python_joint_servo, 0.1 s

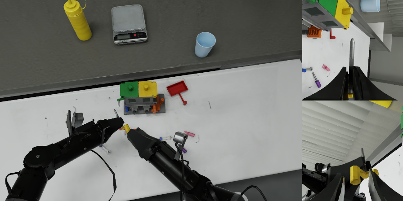R joints 57 85 -39 27 -43 50, 289 28 256, 77 64 -3, 19 -28 -94, 27. L joints -13 81 -53 -82 45 21, 331 74 241, 45 -79 -41, 5 -44 90, 4. Camera 161 1 794, 38 -5 -92, -14 -99 0
right.servo_j([0.998, 1.479, -0.683, 0.468, -0.747, 0.867])
right.gripper.move(0.027)
left.servo_j([-0.222, 1.416, -0.923, -1.424, 0.793, 0.371])
left.gripper.move(0.004)

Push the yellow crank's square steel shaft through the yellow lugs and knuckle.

right.servo_j([0.987, 1.504, -0.714, 0.445, -0.731, 0.876])
right.gripper.move(0.026)
left.gripper.move(0.000)
